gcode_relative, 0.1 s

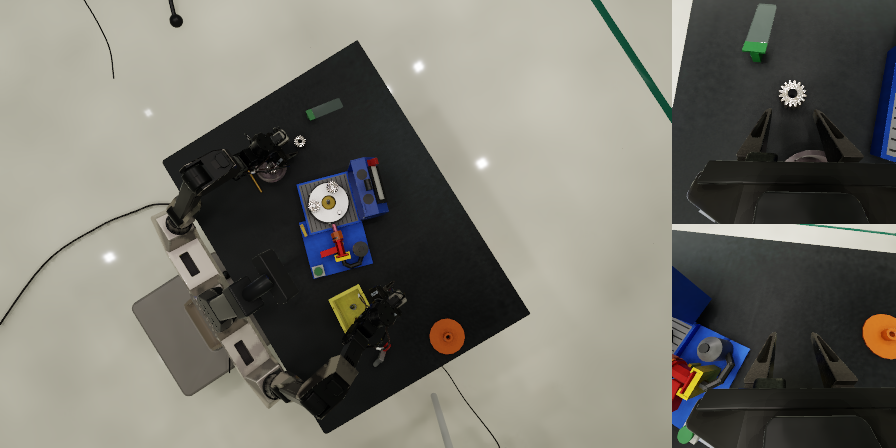R 475 -250 140, 77 12 -62, 14 -99 -1, 50. L 429 363 49, 76 1 -65, 0 -100 -1, 61. Camera 382 -31 1459, 3 5 -100, 85 -52 0

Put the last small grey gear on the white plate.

T1 G91 G1 X1.6 Y-12.1 Z-2.7 A0.2 B-0.4 C-0.3 S49.6
T2 G91 G1 X0.0 Y0.0 Z0.0 A0.0 B0.0 C0.0 S61.5
